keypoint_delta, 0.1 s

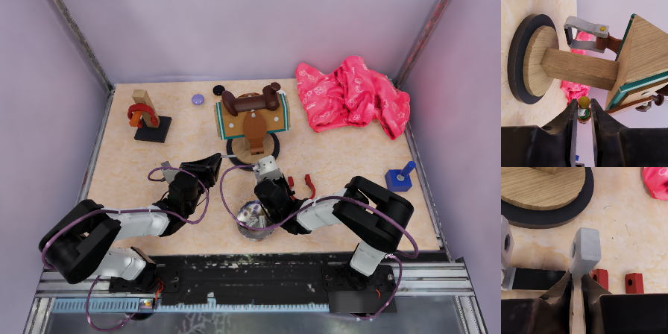R 63 903 460, -4 38 92, 92 -35 18, 8. L -128 816 488, 18 24 95, -4 -97 25, 12. Camera 951, -3 87 49, 100 3 0

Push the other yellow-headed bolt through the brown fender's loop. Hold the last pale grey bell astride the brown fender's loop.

R477482514501472510487481505 L500501499501513498500490503
